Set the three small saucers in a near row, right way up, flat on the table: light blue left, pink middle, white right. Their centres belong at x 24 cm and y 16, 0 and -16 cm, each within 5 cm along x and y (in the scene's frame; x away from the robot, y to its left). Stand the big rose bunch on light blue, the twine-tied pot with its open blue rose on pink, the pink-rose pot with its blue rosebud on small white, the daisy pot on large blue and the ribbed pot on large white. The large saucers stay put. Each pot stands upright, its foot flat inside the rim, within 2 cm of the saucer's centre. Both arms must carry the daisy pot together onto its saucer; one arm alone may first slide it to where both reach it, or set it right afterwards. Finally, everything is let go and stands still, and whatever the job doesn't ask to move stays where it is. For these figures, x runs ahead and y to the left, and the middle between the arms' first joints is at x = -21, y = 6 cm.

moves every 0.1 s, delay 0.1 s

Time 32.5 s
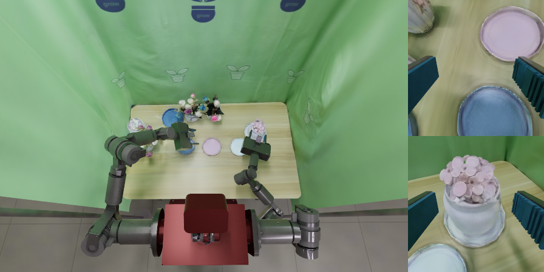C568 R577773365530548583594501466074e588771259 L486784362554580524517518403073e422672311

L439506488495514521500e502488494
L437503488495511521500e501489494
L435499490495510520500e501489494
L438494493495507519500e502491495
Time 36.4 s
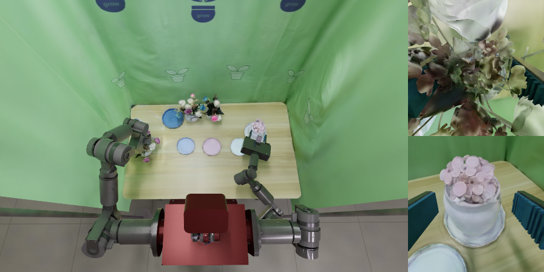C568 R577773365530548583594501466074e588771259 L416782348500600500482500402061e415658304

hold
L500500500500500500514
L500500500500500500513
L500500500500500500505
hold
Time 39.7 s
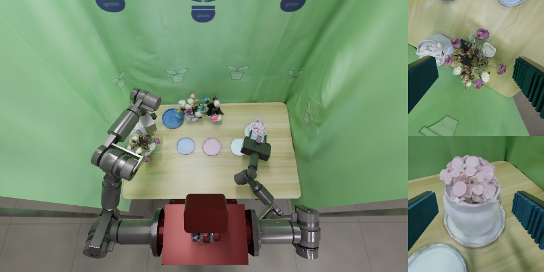C568 R577773365530548583594501466074e588771259 L431735356491600501555506416074e426646293

hold
hold
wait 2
L500500500500499500500e499500500
L499502501500497500500e500501501
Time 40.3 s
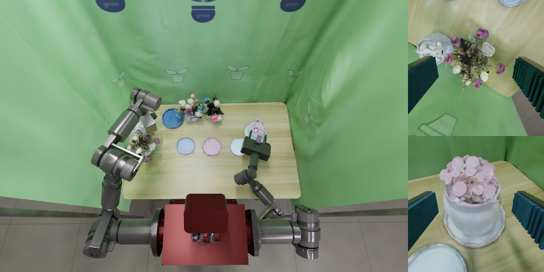C568 R577773365530548583594501466074e588771259 L431734355491600501556506417074e427646293

L498503503501494500500e500502502
L497504504501491500500e500503503
L496506505501490501500e501505504
L495508506502487501500e502506505
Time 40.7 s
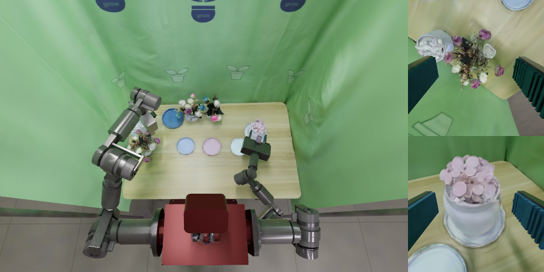C568 R577773365530548583594501466074e588771259 L431734356491600502562507422074e427647293

L494509507502485501500e502506505
L493509508502483502500e502508506
L492511508503481502500e502508506
L492512509504480502500e502508506
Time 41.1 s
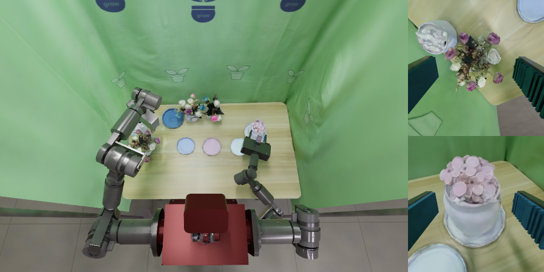C568 R577773365530548583594501466074e588771259 L428739360488599503581511442074e428650296

L491512509504479502500e502510507
L490513509504478502500e503511508
L490514510505477502500e503512508
L490515510505476502500e503513508
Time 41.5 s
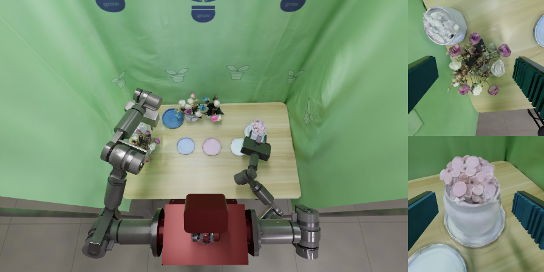C568 R577773365530548583594501466074e588771259 L424744364484599504595517473074e429654299

L490515509505476502500e503513508
L489515510506475502500e503513508
L489515509506476502500e503513507
L489515509507476502500e503513507
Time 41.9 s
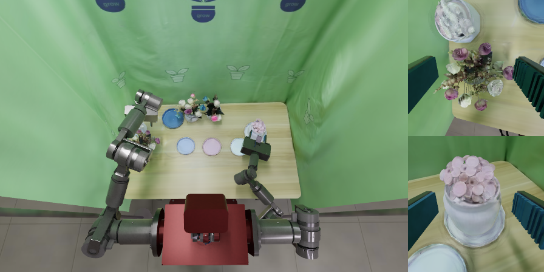C568 R577773365530548583594501466074e588771259 L419750368479598505597520512074e430660302

L490514509507476502500e503513506
L490514509507476502500e503515507
L490514508507477502500e503514506
L491514507507478502500e503513505
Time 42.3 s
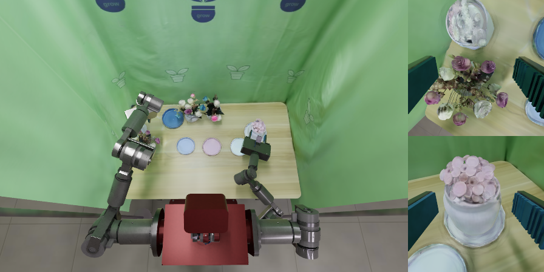C568 R577773365530548583594501466074e588771259 L415756372474596507587520545074e431665305

L491513507508479502500e503512504
L492513507508480502500e504511504
L492512506507481501500e503512504
L493511505507483501500e503511503
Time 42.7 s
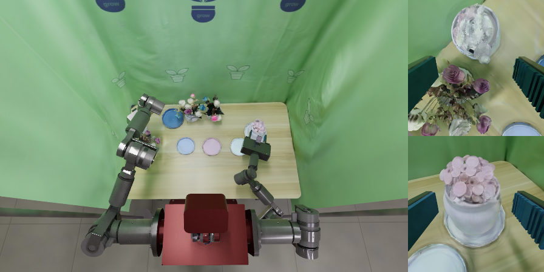C568 R577773365530548583594501466074e588771259 L411762375468594509564515575074e433671307

L494510505507484501500e503509502
L494509505507485501500e502510503
L495508504506487501500e502509502
L496507503505489501500e501508502
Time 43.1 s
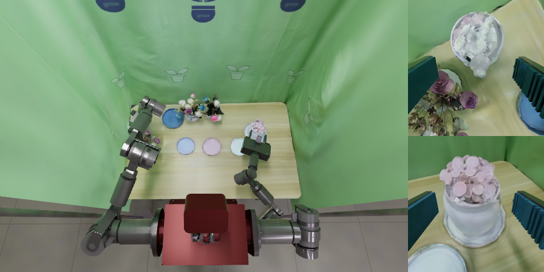C568 R577773365530548583594501466074e588771259 L408766377465593511544507590074e434675308

L497506503504491500500e501507502
L498505502503493500500e501506501
L498504502503495500500e501504501
L499502501501497500500e500502500
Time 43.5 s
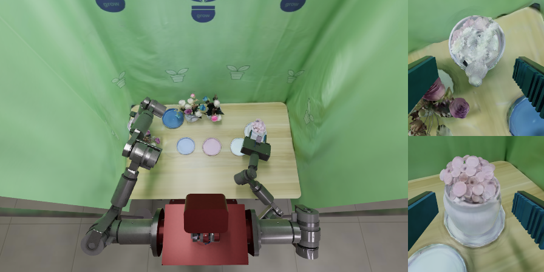C568 R577773365530548583594501466074e588771259 L407768379463592512532501595074e434678309

Le499501501
hold
hold
hold
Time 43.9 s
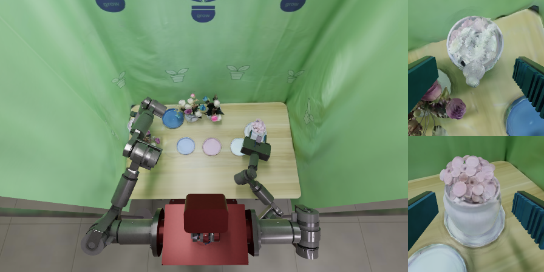C568 R577773365530548583594501466074e588771259 L407768379462592512531501595074e434680310

hold
L490512504e495506504
L471534509500501499500e482521511
L467538507e480523511
L481520502e489512505
L496504500
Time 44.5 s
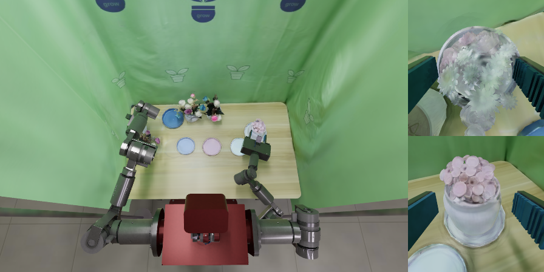C568 R577773365530548583594501466074e588771259 L398780381463592511530501595074e428686313

hold
hold
hold
hold
R500500500500500500460 L500500501500500500460
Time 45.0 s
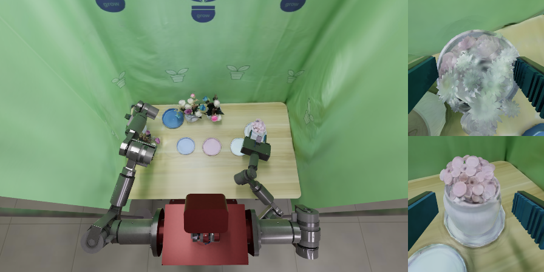C568 R577773365530548583594501466074e588771259 L396780381463592511531501595074e428686313

R500500500500500500460 L500500500500500500460
R500500500500500500460 L500501499500500500460
R500500500500500500462 L501500501501500500460
R500500500500500500479 L500500500500500500460
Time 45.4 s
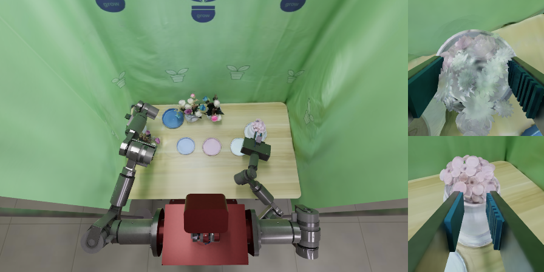C568 R577773365530548583594501466011e588771259 L396780381463592512531501595058e428686313

hold
hold
hold
L506500500500505500490
L512500499500511500490
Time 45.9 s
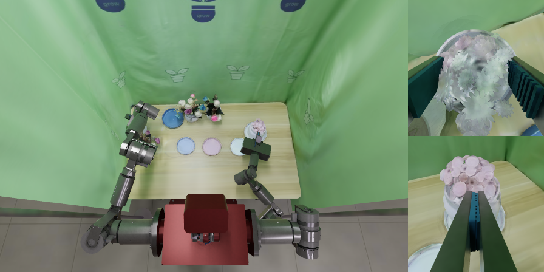C568 R577773365530548583594501466000e588771259 L397780381463592512533501595058e429686313

L509499500501508500490
L509499500501507500490
L512500499500511500490e498483497
L510500499500507500490e492486499
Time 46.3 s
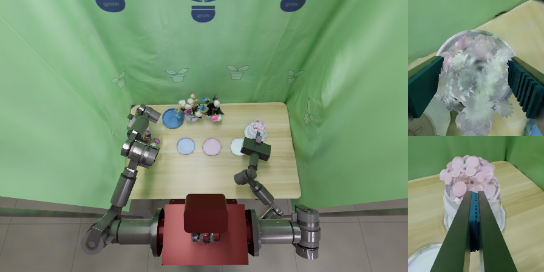C568 R577773365530548583594501466000e588771259 L401780381464592518546501589058e432680311

Re506499504 L510500499500507500490
Re507499505 L512500499500512500490
L509500500500508500490
L509499500500507500490
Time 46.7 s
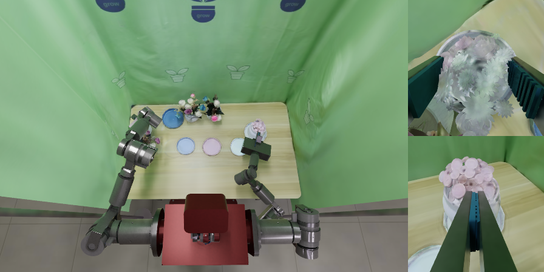C568 R577773365530547583594501466000e589771260 L405780381467592522558501582058e430675309

L512500498500511500490e491486498
L509499500501507500490e486489500
L510499500500508499490
L512500498500511500490
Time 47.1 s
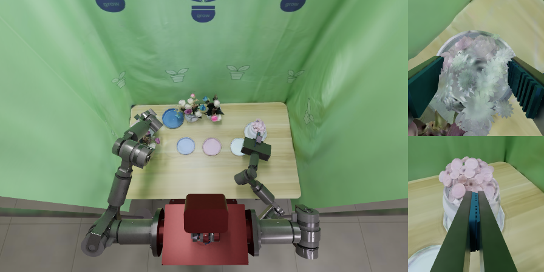C568 R578773365530547583594501466000e589771260 L409780380470592526568501574058e428671309

L509500499500507500490
L509499500500507500490e490494500
L512500499500511500490e488492500
L510500499500508500490
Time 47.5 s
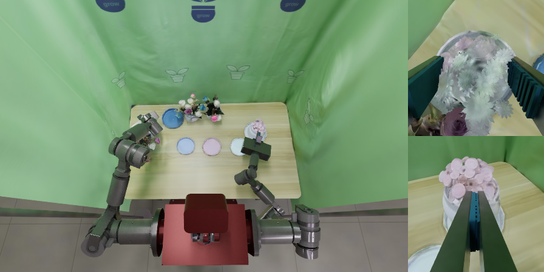C568 R578773365530547583594500466000e590771260 L413780380473592529575501566058e427669308

L509500499500508500490
L512500498500511499490
L509500499500507499490e488495501
Re504499503 L509500499501507500490e486496501
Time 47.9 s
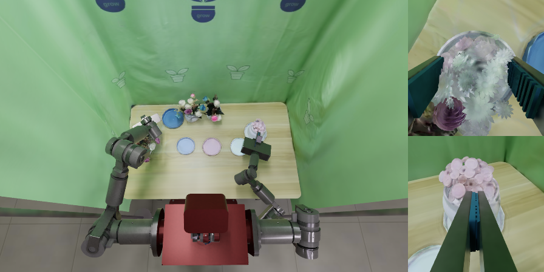C568 R578773365530547583594501466000e590771260 L418780379478592533585501553058e425666307

Re505499503 L513500497500511500490
L508499499500507500490
L509500498500508500490
L512500497500512500490
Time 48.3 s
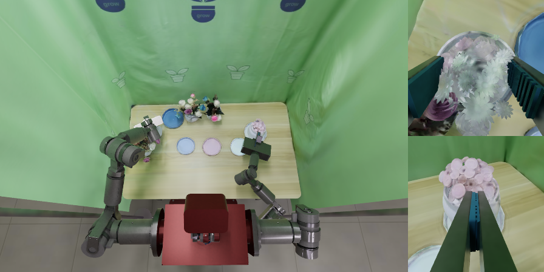C568 R578773365530547583594501466000e591771261 L422780379482592536591501542058e421664308

L508500498500507500490e487498501
L508500498500507500490e485499502
L512500497500512500490
L508500497500507499490
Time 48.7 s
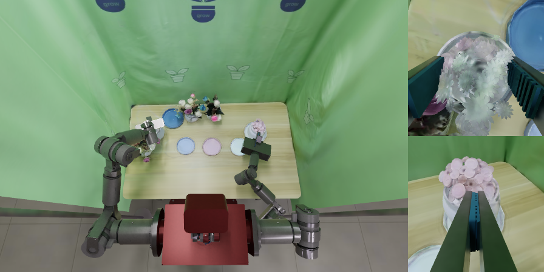C568 R578773365530547583594500466000e591771261 L426780378488592538596501528058e418663308

L508500497500507499490
L512500496500511500490
L508499497500507500490e488500501
L509500497500508500490e486501502
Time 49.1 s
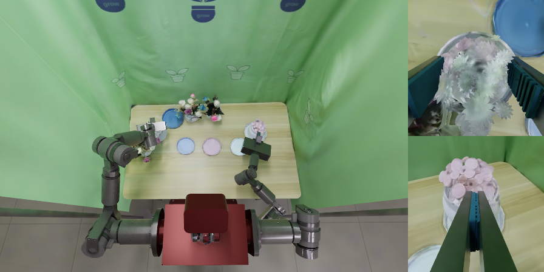C568 R578773365530547583594501466000e591771261 L430780376493592539599501515058e416662307

L511500496500511500490
L508500498500507500490
L508500498500506500490
L510500496500509500490
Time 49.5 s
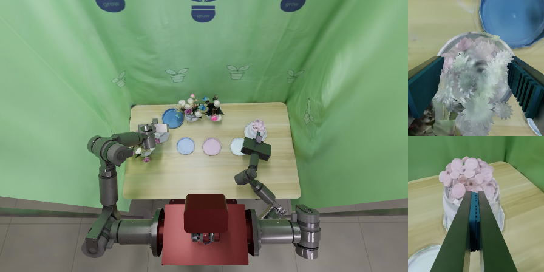C568 R577773365530547583594501466000e591771261 L434780375498592540600501503058e413662307

L509500497500508500490e490501501
L508500497500507500490e489502502
L508500497500508500490
L507500497500507499490
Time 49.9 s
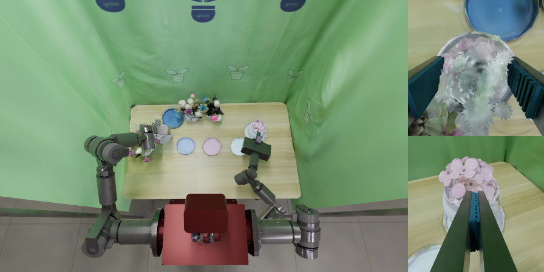C568 R578773365530547583594501466000e591771261 L438780373502592540600501492058e410663308

L506500498500505499490
L506500498500505500490
L506500498500505500490
L505500498500505500490
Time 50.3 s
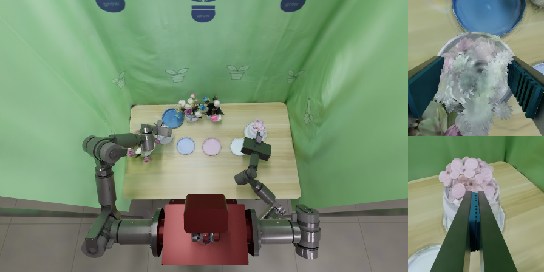C568 R578773365530547583594501466000e591771261 L440780373506592539599501483058e409663308

L504500498500504500490
L504500499500503500490
L504500499500503500490
L503500499500503500490
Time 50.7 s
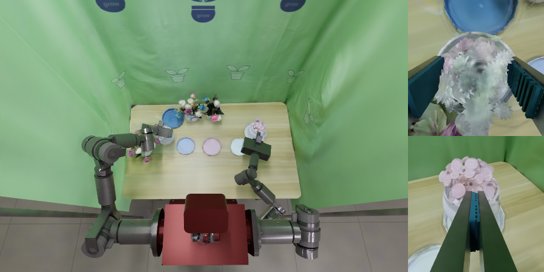C568 R578773365530547583594501466000e591771261 L442780372508592539597501477058e408663308

L502500499
L503500499500502500490
L503500499500503500490
L502501499
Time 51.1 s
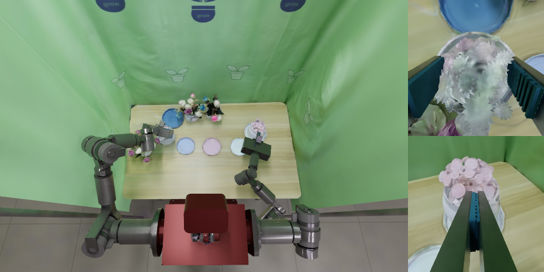C568 R578773365530547583594501466000e591771261 L443780371509592539596501473058e407663308

L502500499500502500490
L503500499500503500490
L503500499
L502500499500502500490
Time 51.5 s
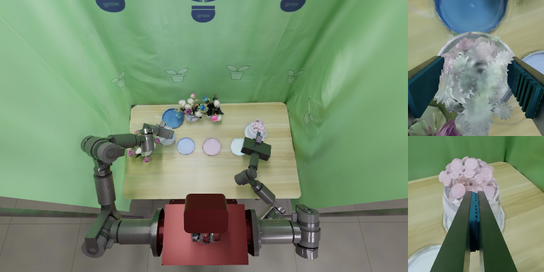C568 R578773365530547583594501466000e591771261 L444780371511592538595501470058e407663308

L502500499
L503500499500502500490
L503500499500503500490
L503500499
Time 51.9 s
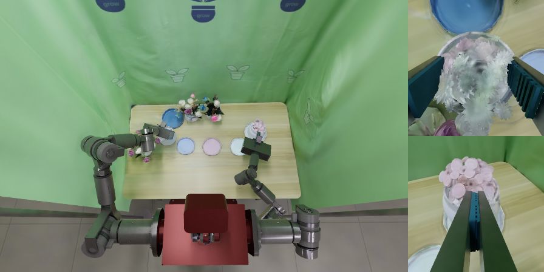C568 R578773365530547583594501466000e591771261 L445780371512592538595501468058e407663308

hold
hold
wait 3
L500501499499502500490e498500500
L499501498499505500490e500499499
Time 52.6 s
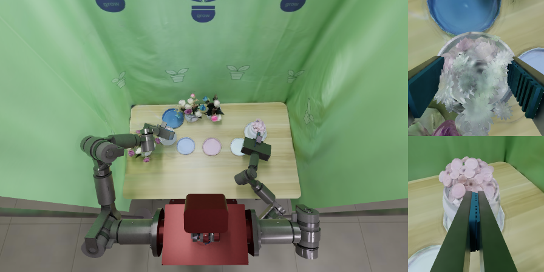C568 R578773365530547583594501466000e591771261 L446780370512592538594501466058e406663308

L499501497499506499490e504496498
L500500498499508500490e507495497
L500499500500508500490e507495497
L500498502500506499490e506496498
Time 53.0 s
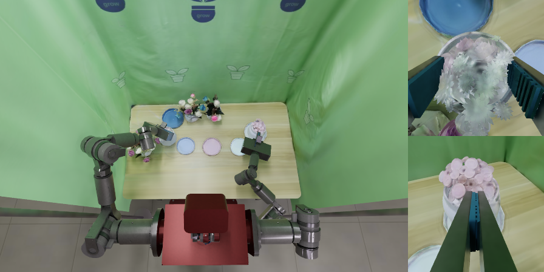C568 R578773365530547583594501466000e591771261 L446780370516592535590501457058e408662307

L500498502501504500490e504498498
Le502499499
hold
hold
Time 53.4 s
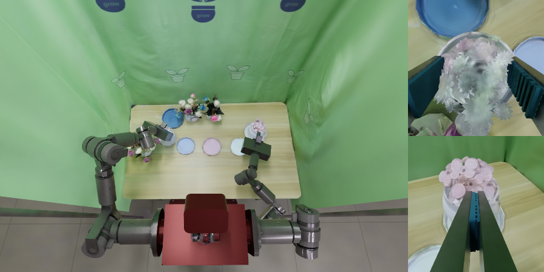C568 R578773365530547583594501466000e591771261 L446780370518592535587501451058e409661307

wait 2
L499500500e497501501
L498501500499502500490e498501501
L498501499499504500490e501501500
L498501499499505500490e502500500
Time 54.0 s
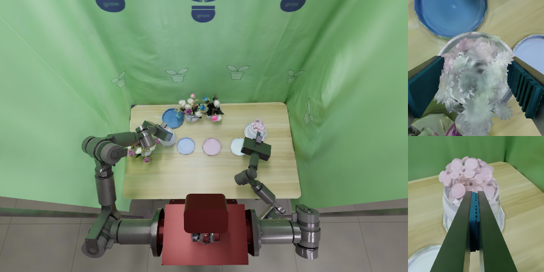C568 R578773365530547583594501466000e591771261 L445780370519592534586501449058e409661307

L499501500499506500490e503500500
L500501499499505500490e504500500
L500500500500506500490e503499499
L501499500501505499490e503499499
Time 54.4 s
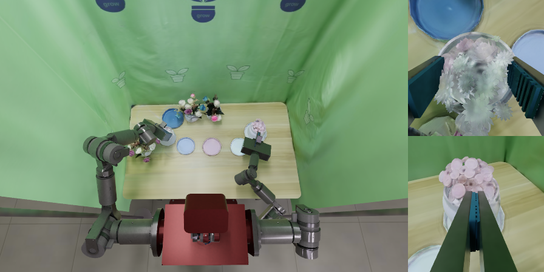C568 R578773365530547583594501466000e591771261 L445780370522592531581501441058e411661307

L502499501501504499490e502499499
L502499501e501500500
Le500500500
hold
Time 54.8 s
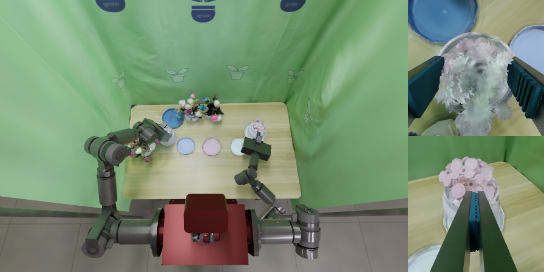C568 R578773365530547583594501466000e591771261 L446780370524592531577501436058e412661306

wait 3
R490498504501498500500e499499502
R464495513503491501500e497497509
R430491521504481502500e495494518
R400487522506473502500e492490526
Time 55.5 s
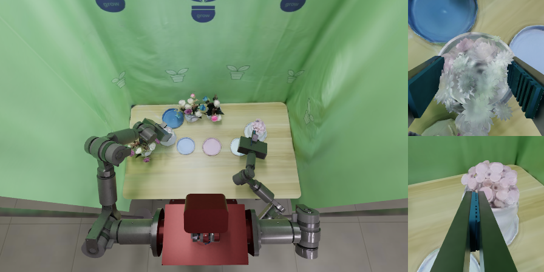C568 R571772367525546585596502471000e590770263 L446780370524592531577501436058e412661306

R378487515506468502500e490487531
R368491502505465502500e488483535
R364496487504463501500e487479537
R375505474503464499500e486476536
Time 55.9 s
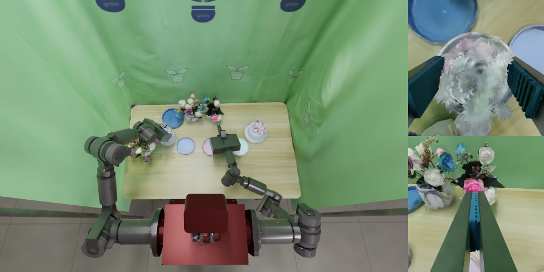C568 R513767372475538589597505525000e585763278 L446780370524592531577501436058e412661306

R391514467501467498500e486473534
R413523465498471496500e485473530
R435526468498475495500e487473526
R454527474498480495500e489474523
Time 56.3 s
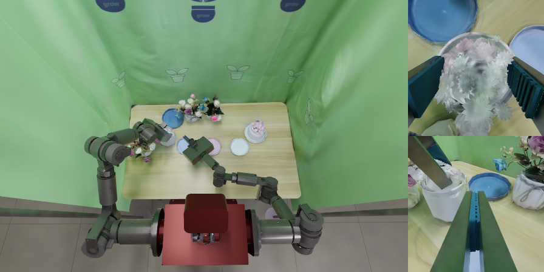C568 R469776358438541567574502567000e579752291 L446780370524592531577501436058e412661306

R471524483498485495500e490478518
R483518490498490496500e492484512
R492509495499495498500e495491506
R497503498e498496502
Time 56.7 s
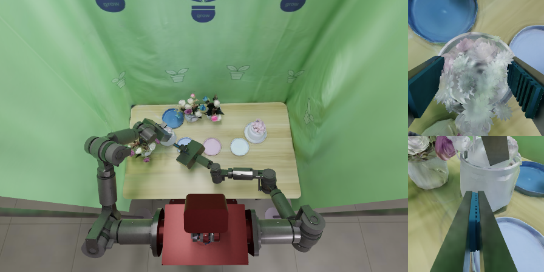C568 R458785351429547553560500580000e576744298 L446780370524592531577501436058e412661306

hold
hold
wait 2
R496502504
R493503509
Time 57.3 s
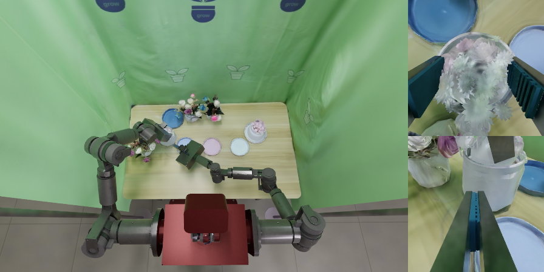C568 R457786351429547552559500581000e575743299 L446780370524592531577501436058e412661306

R492503509
R492503509
R491503509
R491503509
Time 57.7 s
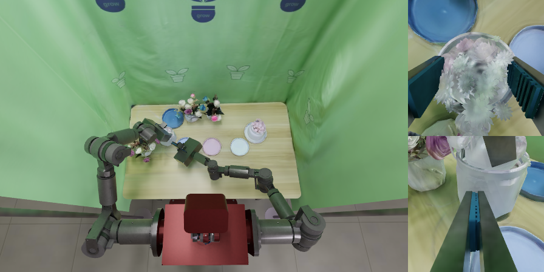C568 R454787355429547552559499581000e571742298 L446780370524592531577501436058e412661306

R493502506e489502495
R495500504e492502495
R496500503
R497500504
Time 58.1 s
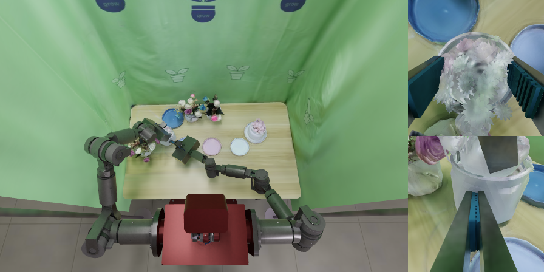C568 R451788358429547552559499581000e566742297 L445780370524592531577501436058e411661306

R499494503 L501494501
R500488503 L501489502
R500491502 L502492501
R501490503500501500500 L502491501
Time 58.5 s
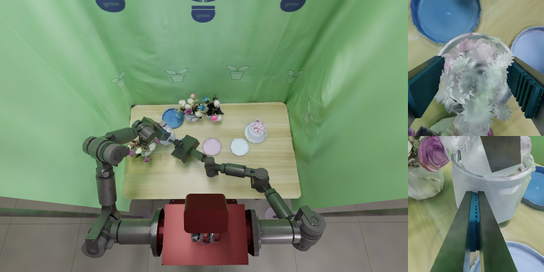C568 R450786359428547551559500581000e566740298 L445778371523592531577502436057e410660306

R501488503 L502488502e492496498
R500490503 L502491502e492498499
R502493507 L503494505
R503493510500502500500e499501499 L504493510
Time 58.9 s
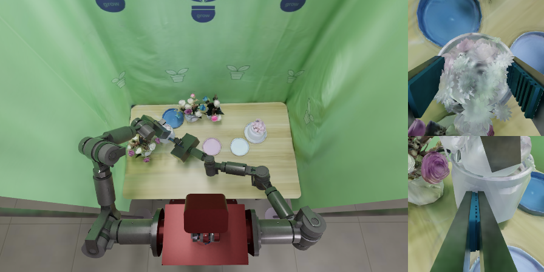C568 R451782360429548552559501581000e566737300 L445774371523592531577502436057e408658305

R502496507e498505496 L503495507
R502499507 L504499507
R504500512500501500500 L505500511
R503499510 L504501507
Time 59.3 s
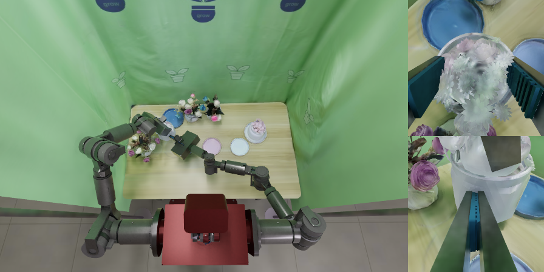C568 R452780364430547553561500579000e565737300 L446772376524592531577502437057e408660306

R502499509500502500500 L504500508
R503500512 L504500511
R502500509 L504500508
R502499508500501500500e497503497 L504501507
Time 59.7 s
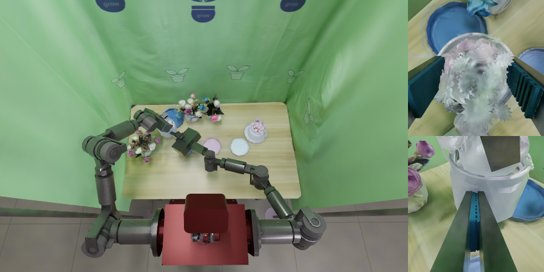C568 R453780368431547555562500578000e564736300 L447772380524592531577502437057e408664308

R504500512500502500500e495502496 L505500511
R503501508 L504500507
R503500509 L504501508
R503500512500502500500 L504501511
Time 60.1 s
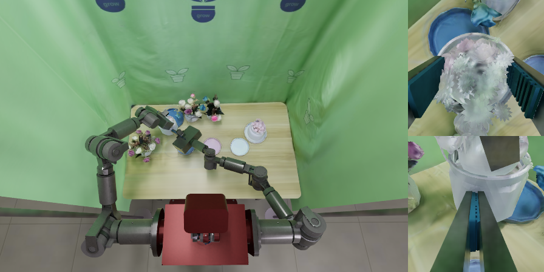C568 R454780372432548556564500577000e563736299 L448772384524592531577502437057e408667310

R502499508 L503501507
R501499507 L503501507
R504500512500501500500 L505500511
R502500509 L504500508
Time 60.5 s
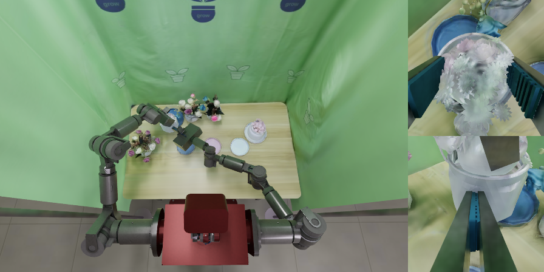C568 R455780376433548557565500576000e562735300 L449772388524592531577502437057e409671312

R502500509500502500500 L504501507
R503499512 L504501510
R503499509 L504500508
R502500507500501500500 L504501507
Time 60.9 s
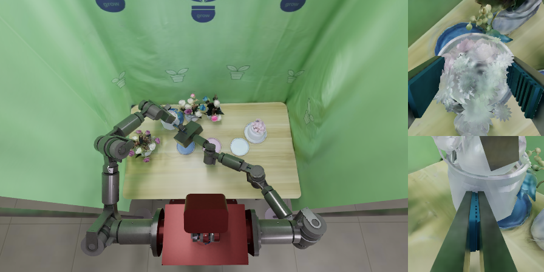C568 R457780381435548559567500574000e559733299 L451772393524592532578502437057e411676314

R503500510e492498496 L504500510
R502499509500501500500 L504501508
R501500507 L504501506
R502500508 L503501507
